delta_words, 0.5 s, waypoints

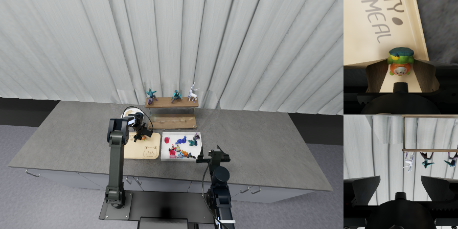R 209 710 347, -1 6 100, -100 1 -1, 84. L -240 962 562, 4 100 1, 33 -3 94, 39. Camera 987, 0 77 63, 100 0 0

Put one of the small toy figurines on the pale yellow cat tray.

R right 0 L left 1 down 2 near 1 tipright 1 open 13
